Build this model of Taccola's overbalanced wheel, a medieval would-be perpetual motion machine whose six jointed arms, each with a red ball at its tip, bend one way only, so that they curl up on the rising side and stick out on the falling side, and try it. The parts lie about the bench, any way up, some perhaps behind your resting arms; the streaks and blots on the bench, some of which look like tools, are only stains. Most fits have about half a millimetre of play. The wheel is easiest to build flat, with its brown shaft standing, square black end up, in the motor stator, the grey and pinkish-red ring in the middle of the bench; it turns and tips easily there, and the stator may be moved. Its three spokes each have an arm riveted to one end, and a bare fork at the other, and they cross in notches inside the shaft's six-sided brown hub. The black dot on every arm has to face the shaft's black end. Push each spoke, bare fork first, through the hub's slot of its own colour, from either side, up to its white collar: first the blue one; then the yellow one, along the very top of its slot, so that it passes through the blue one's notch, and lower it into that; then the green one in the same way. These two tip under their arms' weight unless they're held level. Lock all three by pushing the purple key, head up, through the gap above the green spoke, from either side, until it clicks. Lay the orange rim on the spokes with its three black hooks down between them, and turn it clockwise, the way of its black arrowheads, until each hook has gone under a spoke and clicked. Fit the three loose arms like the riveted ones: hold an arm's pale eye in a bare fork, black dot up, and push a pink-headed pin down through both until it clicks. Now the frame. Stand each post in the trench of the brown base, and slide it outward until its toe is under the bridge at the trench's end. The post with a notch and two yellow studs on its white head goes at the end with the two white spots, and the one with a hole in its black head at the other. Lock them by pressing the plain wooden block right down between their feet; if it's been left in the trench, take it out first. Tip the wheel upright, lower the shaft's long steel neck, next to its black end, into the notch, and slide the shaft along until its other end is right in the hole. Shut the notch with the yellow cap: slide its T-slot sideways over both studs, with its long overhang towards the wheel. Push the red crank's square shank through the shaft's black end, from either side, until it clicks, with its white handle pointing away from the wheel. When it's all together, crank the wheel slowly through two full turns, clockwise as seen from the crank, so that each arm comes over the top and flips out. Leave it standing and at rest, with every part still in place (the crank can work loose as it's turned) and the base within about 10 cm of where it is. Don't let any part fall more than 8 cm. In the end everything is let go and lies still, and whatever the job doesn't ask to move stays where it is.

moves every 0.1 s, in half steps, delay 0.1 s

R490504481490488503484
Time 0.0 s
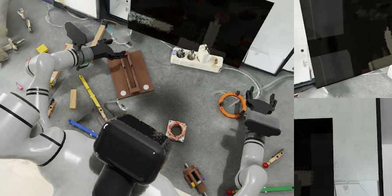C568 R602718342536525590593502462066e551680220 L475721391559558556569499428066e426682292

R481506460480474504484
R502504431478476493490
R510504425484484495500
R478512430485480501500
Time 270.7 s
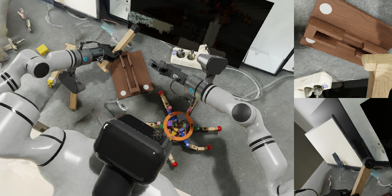C568 R509694359436538566569567529046e580657253 L478715384564558551433509574020e389656303

L534478482506510490490
L533478485505508488490
L547468477513514486490
L548466475512514484490
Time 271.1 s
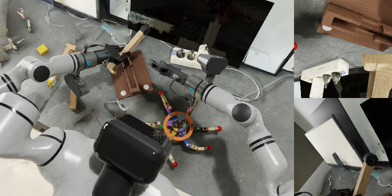C568 R509694359436538566569567529046e580657253 L486710379573548548442508581020e388655303

L526480489504506491490
L522486490501504488490
L527482488510510490490e526546463
L530484484504508486490
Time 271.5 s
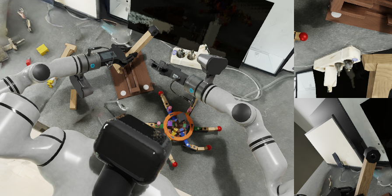C568 R509694359436538566569567529046e580657253 L492705376580540545449505586020e389657302

L525488482503508489490
L518488488504506491490
L514494492501504493490
L512494493502506492490
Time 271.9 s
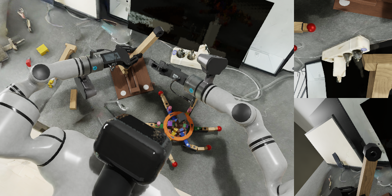C568 R509694359436538566569567529046e580657253 L497703373584533542454505588020e394664296

L512490493509508491490
L518490491509508486490
L518492491509510486490
L514492492505508488490
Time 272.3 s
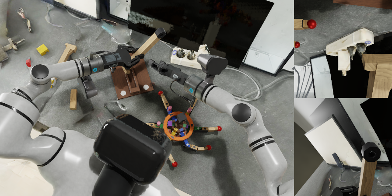C568 R509694359436538566569567529046e580657253 L498702372588525539459501591020e399669293

L511490494501504493490
L507494496
L504496498
L504496498
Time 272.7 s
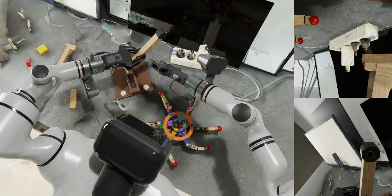C568 R509694359436538566569567529046e580657254 L500701372590521538461501592020e402671293

L504496498
L502498499
L502498499
hold
L503496501
L504496500
L502498499
L502498499
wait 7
R503486526
R505474552498502501500
R500474543
R495482532
R497486536
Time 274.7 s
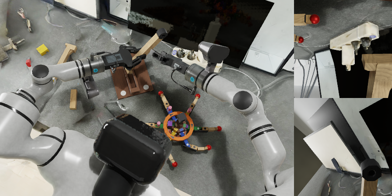C568 R510691366436538567569567527046e578654260 L500700372590521537461501592020e402671293

R497482538
R495490521
R491498516
R488502516
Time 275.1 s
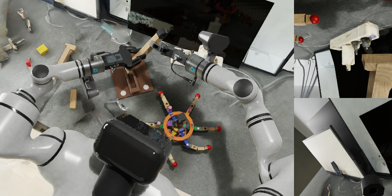C568 R510688373436538567569567527046e575653265 L500700372590521537461501592020e402671293

R485500515
R490500510
R491502509
R491504509
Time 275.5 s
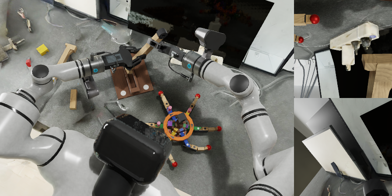C568 R508689375436538567569567527046e572652268 L500700372590521537461501592020e402671293

R489504508
R489504508
R494502506
R496500502499502503460
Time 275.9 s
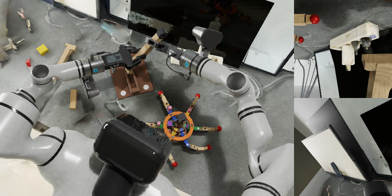C568 R506690377436538567569567527046e570653269 L500700372590521537461501592020e402671293

R498500501501502502460
R500500500500500500468
R500502500500500500479
R499502498500500500479
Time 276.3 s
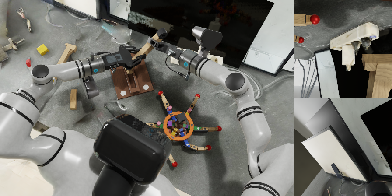C568 R506690377436537567568568527022e570653269 L500701372590521537462501592020e402671293

R499500498500500500479
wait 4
L500500500500500500522
L500500500500500500522
L500500500500500500518
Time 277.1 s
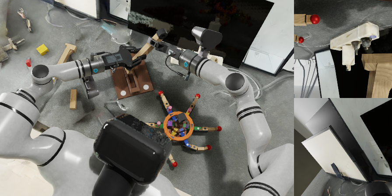C568 R506690377436537567568568527022e570653269 L500701371590521537462501592030e402671293

hold
L474494489
L447486476
L435490476
